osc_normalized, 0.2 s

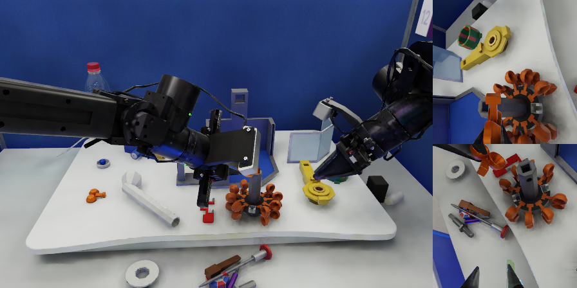R 261 -182 146, 16 69 -71, 83 -49 -29, 19. L 304 -50 131, 31 -76 -57, -73 19 -65, 11. Camera -209 29 465, 88 -6 -48, -7 -100 0

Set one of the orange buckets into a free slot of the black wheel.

[-0.036, -0.093, -0.039, 0.043, -0.197, 0.027, 0.54, -0.008, 0.002, -0.004, 0.011, 0.162, 0.152, 1.00]
